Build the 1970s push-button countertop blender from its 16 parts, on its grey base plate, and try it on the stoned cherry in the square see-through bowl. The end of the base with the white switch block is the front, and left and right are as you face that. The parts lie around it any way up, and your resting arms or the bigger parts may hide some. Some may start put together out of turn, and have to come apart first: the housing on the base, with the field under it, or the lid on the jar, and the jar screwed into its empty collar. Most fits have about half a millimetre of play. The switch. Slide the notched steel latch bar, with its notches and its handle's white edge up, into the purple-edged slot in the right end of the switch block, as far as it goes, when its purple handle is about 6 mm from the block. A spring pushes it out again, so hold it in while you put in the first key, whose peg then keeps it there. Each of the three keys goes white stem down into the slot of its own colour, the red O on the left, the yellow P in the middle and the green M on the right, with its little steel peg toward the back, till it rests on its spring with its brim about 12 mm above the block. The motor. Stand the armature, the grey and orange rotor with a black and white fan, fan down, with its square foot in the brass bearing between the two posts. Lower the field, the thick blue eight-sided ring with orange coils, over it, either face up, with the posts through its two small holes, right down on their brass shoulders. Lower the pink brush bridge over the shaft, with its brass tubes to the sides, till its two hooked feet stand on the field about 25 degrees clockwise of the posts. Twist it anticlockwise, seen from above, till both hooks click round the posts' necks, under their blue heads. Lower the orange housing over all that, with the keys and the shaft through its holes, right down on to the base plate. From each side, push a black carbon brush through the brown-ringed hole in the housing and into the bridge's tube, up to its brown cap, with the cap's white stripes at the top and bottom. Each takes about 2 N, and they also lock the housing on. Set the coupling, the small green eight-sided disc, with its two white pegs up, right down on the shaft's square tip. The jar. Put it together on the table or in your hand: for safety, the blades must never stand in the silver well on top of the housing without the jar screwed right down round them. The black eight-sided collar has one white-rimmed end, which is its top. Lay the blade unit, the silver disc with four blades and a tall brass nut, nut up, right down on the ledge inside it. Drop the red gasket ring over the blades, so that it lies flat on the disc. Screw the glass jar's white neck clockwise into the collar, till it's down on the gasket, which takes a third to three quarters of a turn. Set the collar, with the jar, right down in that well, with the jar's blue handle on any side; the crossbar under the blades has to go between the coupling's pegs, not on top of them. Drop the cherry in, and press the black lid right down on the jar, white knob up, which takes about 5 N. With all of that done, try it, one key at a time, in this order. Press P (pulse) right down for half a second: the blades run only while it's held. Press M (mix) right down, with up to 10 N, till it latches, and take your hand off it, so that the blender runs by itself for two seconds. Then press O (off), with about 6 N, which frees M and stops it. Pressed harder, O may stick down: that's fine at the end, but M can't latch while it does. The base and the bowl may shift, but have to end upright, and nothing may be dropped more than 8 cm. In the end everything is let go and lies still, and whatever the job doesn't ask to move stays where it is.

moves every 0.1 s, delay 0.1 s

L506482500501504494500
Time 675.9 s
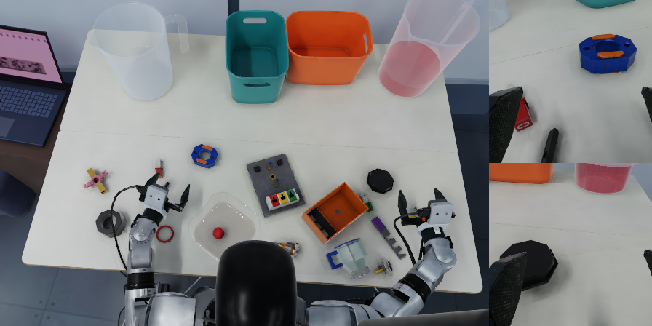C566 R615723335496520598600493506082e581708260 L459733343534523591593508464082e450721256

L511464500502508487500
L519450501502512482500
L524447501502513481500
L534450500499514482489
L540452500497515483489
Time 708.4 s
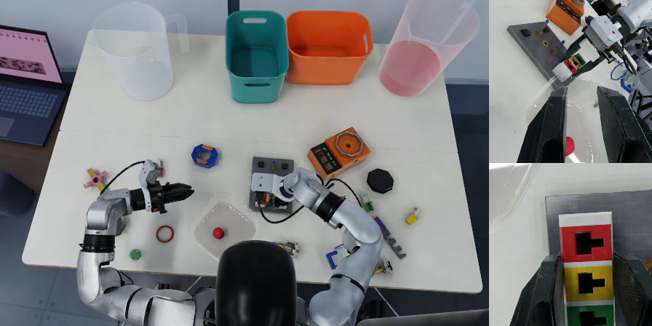C566 R519742332459591503513502599033e564689297 L474710328592526530539436433020e432698272

R493500506500517501490
R493500506500516501490
R494500506500516500490
R496500505501512500490
R497500505501512500490
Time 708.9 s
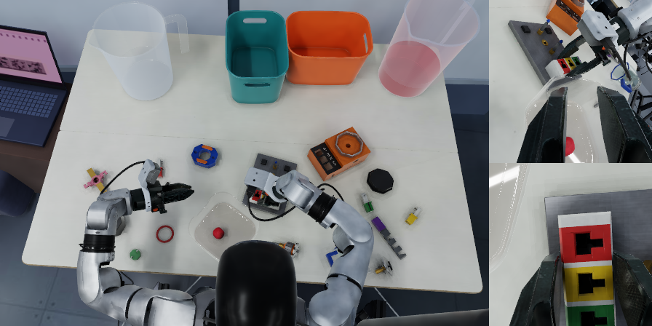C566 R515742334461591512534502594033e561692298 L474710328592526530539436433020e432698272

R496500506501513501490
R497500506500511500490
R499500504500506500490
R500500503
R501500502501500501490
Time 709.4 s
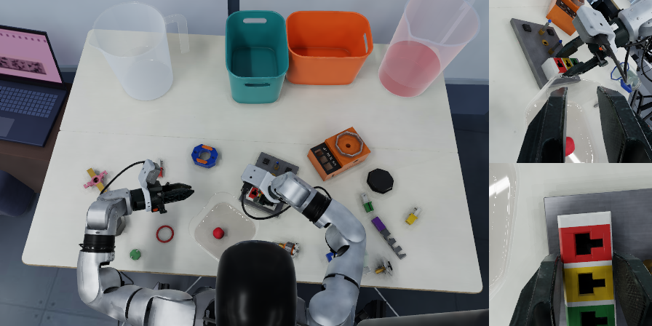C566 R514742335463592516545502589033e558694298 L474710328592526530539436433020e432698272

R502500501501499501490
R502500501
R502500501
R502500502
R502500502
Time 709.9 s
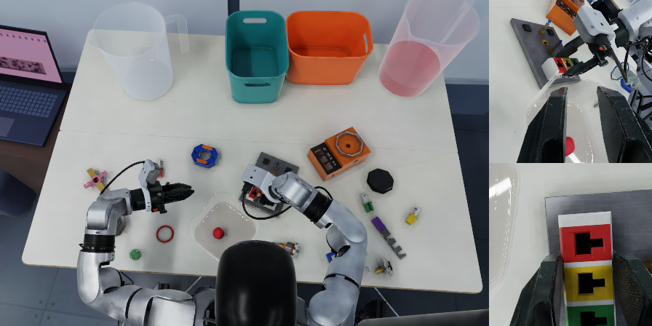C566 R514742335462591516544503590033e559694298 L474710328592526530539436433020e432698272

R502500502
R502500502
R502500501
R502500501
R502500501
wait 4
R501500501500501499516
R501500501500500499516
R500500501500500500512
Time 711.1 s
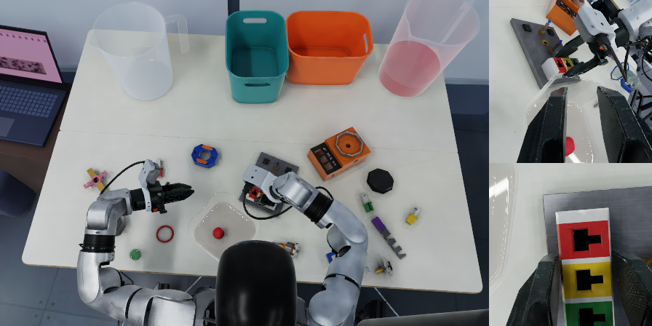C566 R516742335464592517546502589046e559694298 L474710328592526530539436433020e432698272

R493499498500497501500
R494500498
R496500499
R497500499
hold
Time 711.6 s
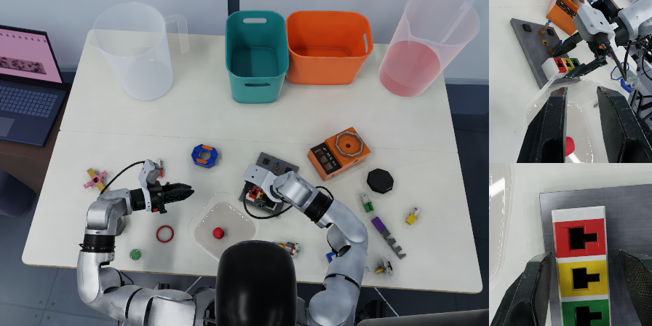C566 R515742335463591516544502590047e559693298 L474710328592526530539436433020e432698272

hold
R504489498
R510477496
R514474493501496499500
R514477491501493497500
R515485491502487494500
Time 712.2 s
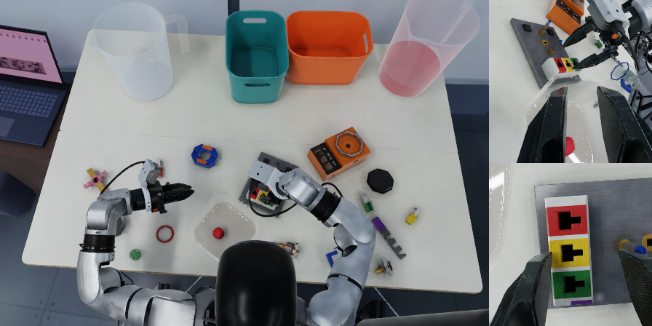C566 R519735336465592519543498590047e562689297 L474710328592526530539436433020e432698272

R516492490502483492500
R518497493504481491500
R519498496506480490500
R518500495506479490505
R519500496506478490505
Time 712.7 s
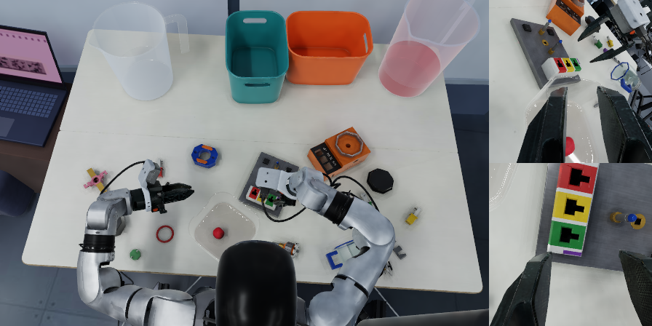C566 R526731332472595516517489598048e568681295 L474710328592525530539436433020e432698272

R520500496506478491506
R520500496506478491500
R519500495506479491505
R518500495506479491500
R519500495506478491505
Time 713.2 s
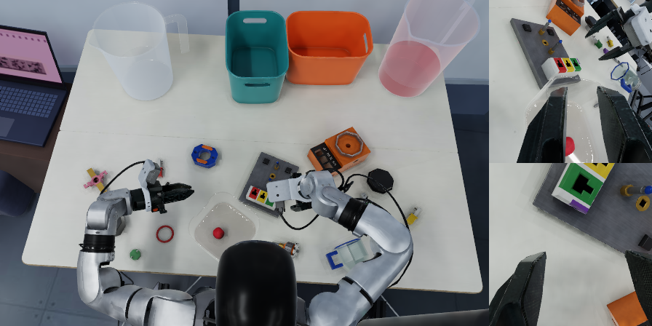C566 R535730331480597517483480597056e574676290 L474710328592526530539436433020e432698272

R520500495506478492500
R520500494505478492505
R519501493505478492500
R519501492505478491500
R520501492505478491500
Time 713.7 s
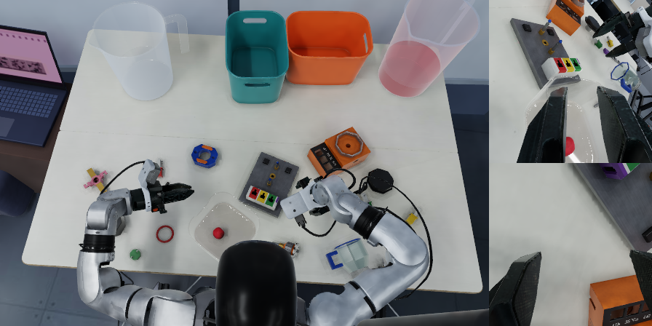C566 R544729328486597520451476584063e579673284 L474710328592525530539436433020e432698272

R521502490505478492505
R520502490505478492505
R520502489505478492506
R520503487504478492500
R521504486503479492505
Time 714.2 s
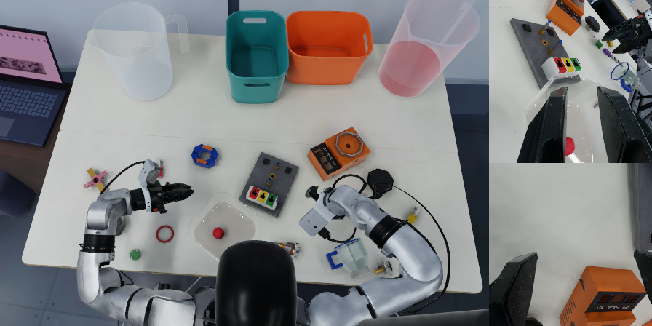C566 R553729325492596525423478560069e583671277 L474710328592526530539436433020e432698272

R520504484503478492500
R521504483502478492505
R521504481502478492500
R521504479501478493506
R522504477500479493500
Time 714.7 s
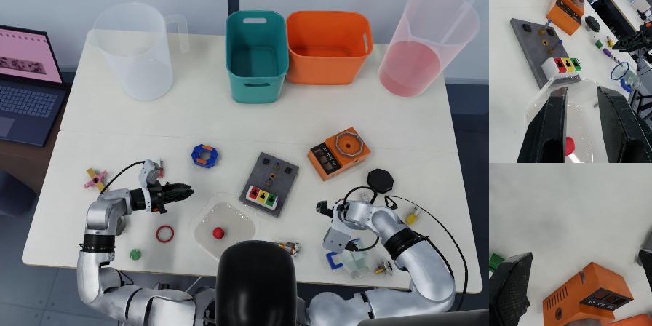C566 R562728318495596529406486530076e586669268 L474710328592525530539436433020e432698272

R520504474499478493505
R520503471498478492500
R518503469497479493500
R515503469495482494500
R512503474495485496500
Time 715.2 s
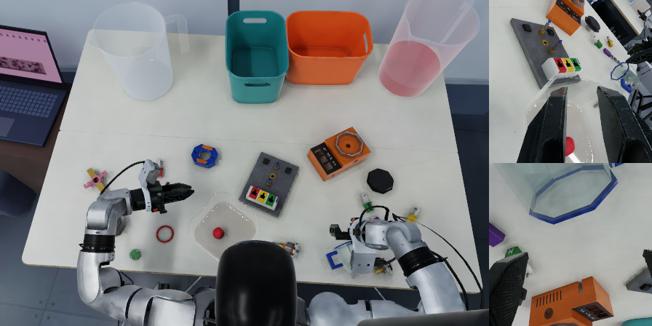C566 R570728308496596528400496498081e587667259 L474710328592525530539436433020e432698272

R508504478495489497500
R507505481495492498500
R505504483495495498500
R504504486496496499500
R503504487496497499500
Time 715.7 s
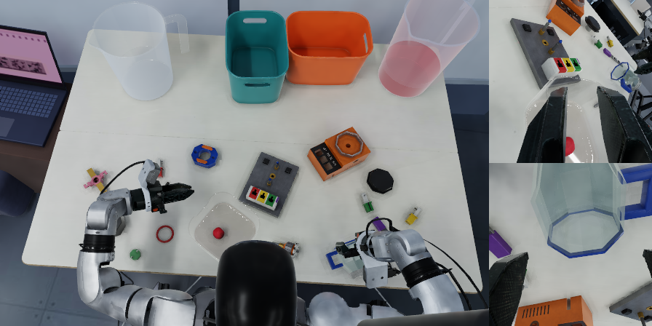C566 R572729299496598522402500481081e587666254 L474710328592525530539436433020e432698272

R503504488496497500500
R503504488496498500500
R504504488496498499500
R503503490497499500500
R502503493
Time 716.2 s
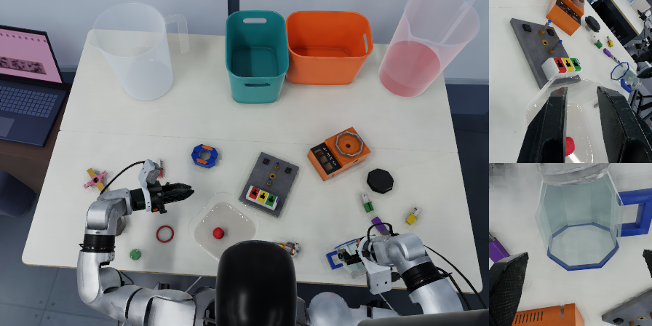C566 R573729296496598519403501476081e586666253 L474710328592525530539436433020e432698272

R501503495
R501503496
R501503496
R501503496
R501503496
R501502498
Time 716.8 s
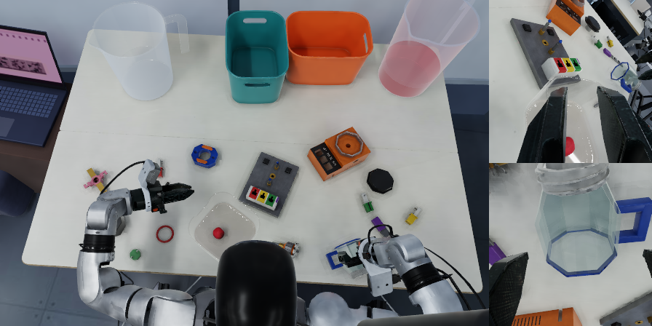C566 R573730295496598518403500475081e586666252 L474710328592525530539436433020e432698272

hold
hold
hold
hold
R500509502500496500500
R501516504500493499500
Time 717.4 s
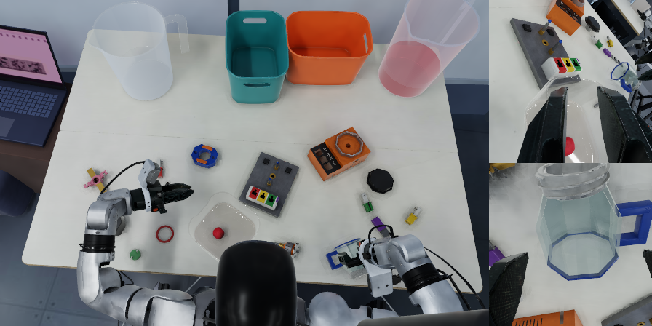C566 R573731295495598517403499476081e586666252 L474710328592525530539436433020e432698272

R503517505501492498500
R502515505501494499500
R501513504501496499500
R500511504501497499500
R501507503
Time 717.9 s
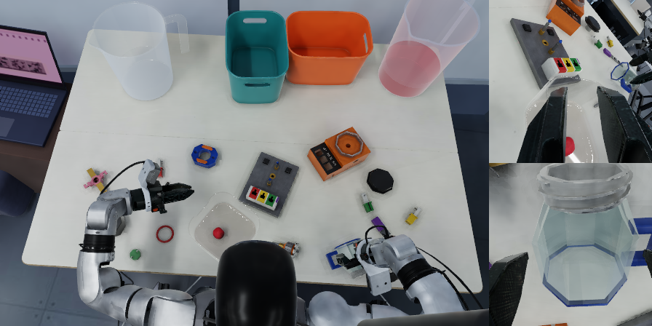C566 R573738296494598517405500468081e587667256 L474710328592525530539436433020e432698272

R501506502
R501507502
R500507502
R500507502
R500506502
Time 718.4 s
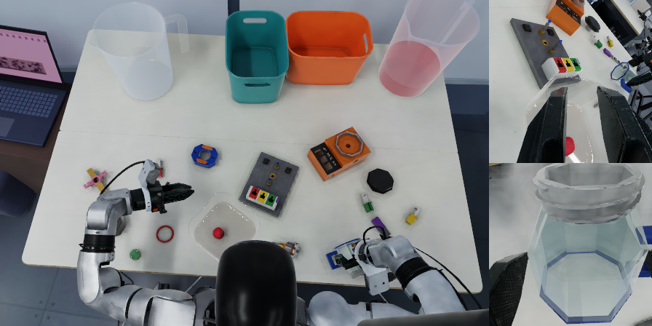C566 R573741296494598517405500468081e587668257 L474710328592525530539436433020e432698272

R500504502
R500502502
R501501501500499499471
R500501501500499500471
R500500500500499500483
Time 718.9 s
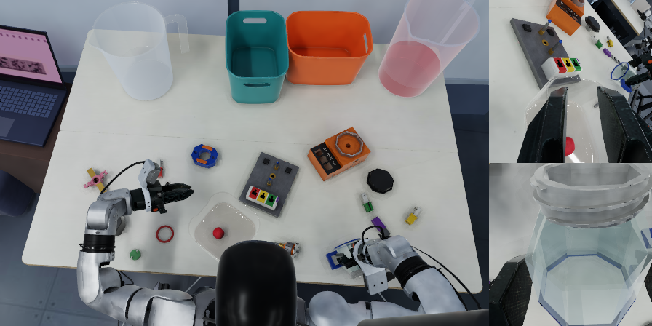C566 R573742297494598517405500468070e587668258 L474710328592525530539436433020e432698272

R501500500500499499484
R501501500500499499484
R500501500500499499484
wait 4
R500488500 L498494503498499502515
R501476500 L496488505497498504515
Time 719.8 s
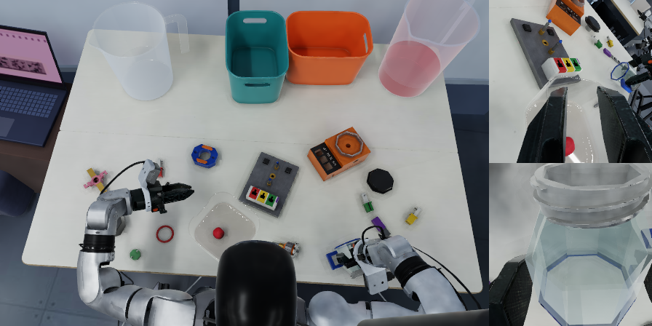C566 R574741297495598517406501467069e587668258 L474710328592526530539437433023e432698272

R491467505502498502490 L497487506496497504532
R480466509502497505490 L501490506495497503525
R475470510502496506490 L502492505496497502513
R471475513503495506490 L505494501496499503525
R467479516505495506490 L507497498495501504524
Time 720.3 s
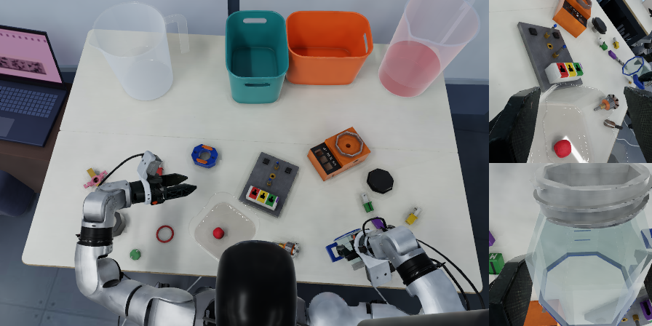C566 R570729301494598521407502463069e587667257 L474705331589533531545436438063e432694275

R462480519506494507490 L510495496495502505513
R472486512504496506490 L508498496496502504500
R471486511504496506490 L507501494496503503500
R467485513506496506490 L507502493496504503500
R458482517507494508490 L508502492496505504500e498488502
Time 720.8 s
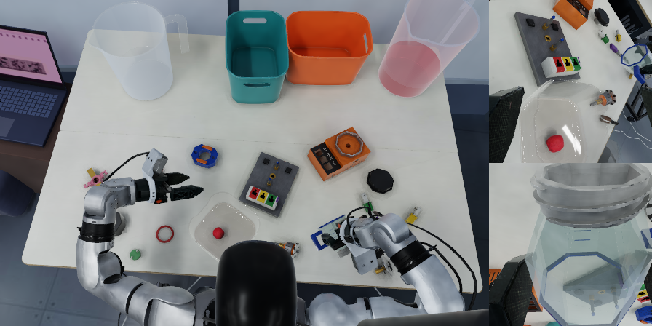C566 R559724308488596527411502455069e586667263 L477704329588539528547435440081e432692278

R470486511505496507490 L505501494497503504500e497487499
R469486509505496506490 L504501496498502502500
R466484511507496506490 L504500498
R455482511508494507490 L502499500
R468486507506497506490
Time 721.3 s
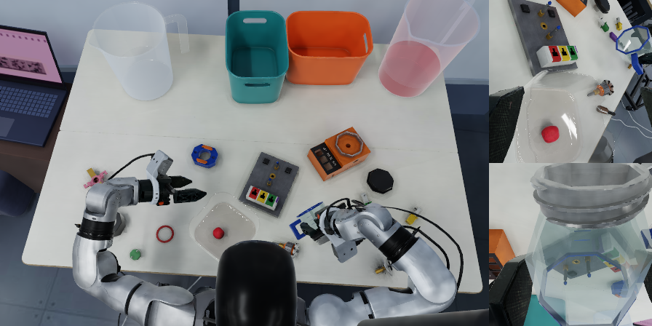C566 R545719314481592534415502448069e585667271 L478705327587543523548435441081e432689278

R468486506506497506490
R464485507508496506490 Le498493497
R454483507509494508490 Le497493497
R468486505506496506490e493504515
R468487504506497507490e492506515
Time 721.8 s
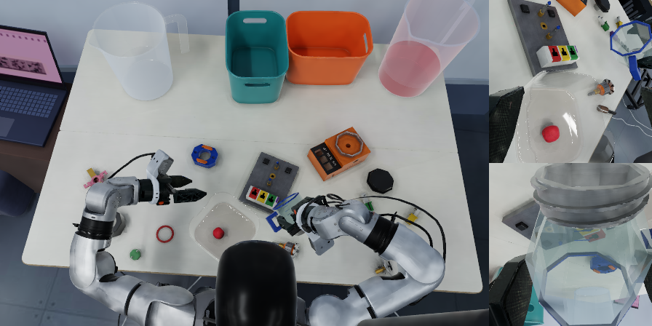C566 R531715318474587542418503442069e581667279 L479704327587544523548436440081e431688278

R464487505508496507490
R456484506511495509490
R469487504508497507490
R470489506509498507490
R466490509511497507490
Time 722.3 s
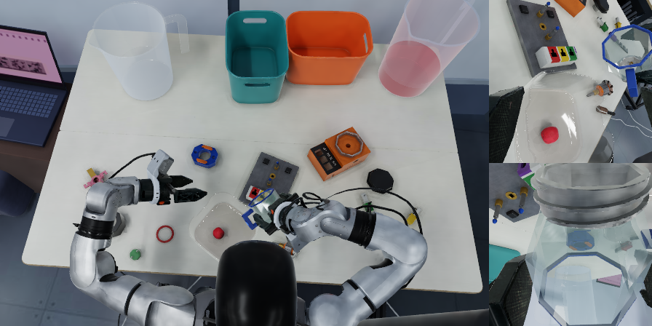C566 R517713319465580548422503438069e576670287 L479704327587543523548435441081e431688278

R459490508512496508490
R461490510514497509490
R461492511514498510490
R464492511513498510490
R477491510510499508490 Le498495498
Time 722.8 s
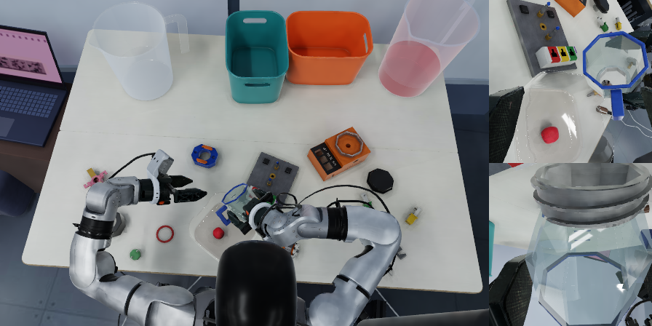C566 R500713322454568556426505433069e568675295 L479704327587543523548435441081e431687278

R483491512509500507490e490512505 Le498495497
R482493509509499507490
R479491508509499507490
R484489509508499506490
R487491508506500505490
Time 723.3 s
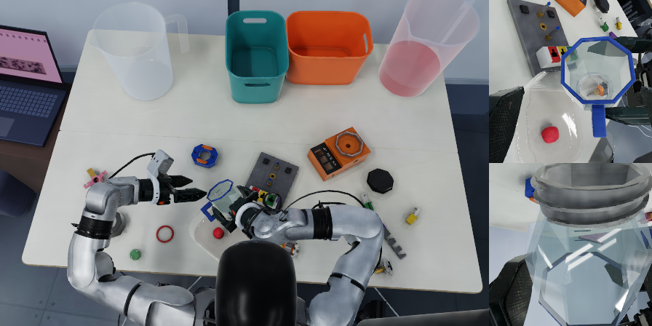C566 R492713325448559562426506432069e562681299 L479704327587544523548435440081e431686277

R489493506505499504490
R489493505505499504490
R490493505505499504490
R489493505505499505490
R489492505505499505490
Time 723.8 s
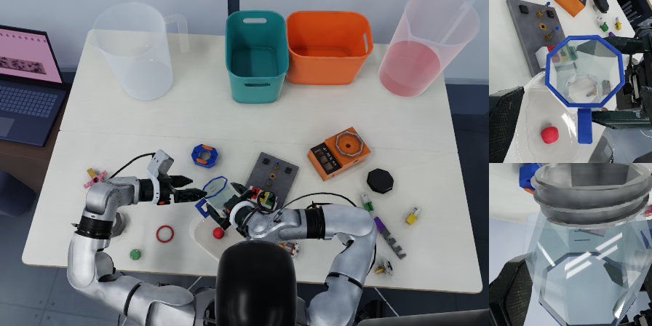C566 R489714327446554564426507433069e560684299 L479704327587543523548435440081e431686277

R492491504504499504490
R494490503503499503490
R496490502503499502490
R496491501503499502490
R496490501503499502490
